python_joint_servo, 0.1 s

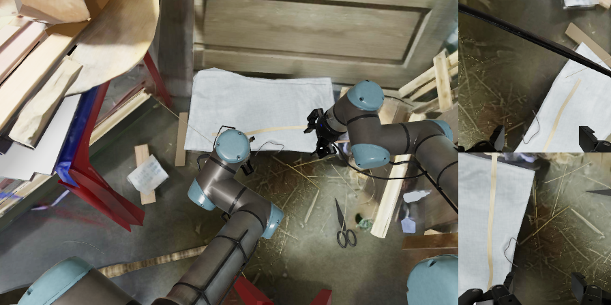R joints 86 -64 96 -125 -78 -96, 649 -238 300, 8 20 -98, -99 -5 -9, 71. L joints 46 -54 88 -142 -83 27, 655 -17 282, 31 -13 -94, 90 36 24, 88. Camera 239 86 1311, 38 -7 -92, -17 -99 0
right.servo_j([1.509, -1.120, 1.668, -2.190, -1.361, -1.680])
right.gripper.move(0.071)
left.servo_j([0.808, -0.949, 1.535, -2.473, -1.457, 0.479])
left.gripper.move(0.088)

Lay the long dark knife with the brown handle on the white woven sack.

right.servo_j([1.510, -1.129, 1.669, -2.174, -1.351, -1.689])
right.gripper.move(0.070)
left.servo_j([0.804, -0.965, 1.545, -2.472, -1.454, 0.460])
